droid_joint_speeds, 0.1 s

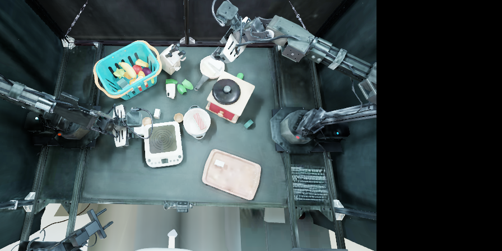R joints -34 -15 16 3 48 -3, 218 -112 267, 33 54 -78, -85 52 0, 62. L joints -14 -21 57 25 29 -43, -29 188 77, 9 -48 -88, 99 16 1, 39. Camera -234 -28 876, 27 2 -96, 2 -100 -1

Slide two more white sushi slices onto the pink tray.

[0.00, 0.00, 0.00, 0.00, 0.00, 0.00, 0.01, 0.00, 0.36, -0.49, -0.16, 0.09, 0.29, 1.00]
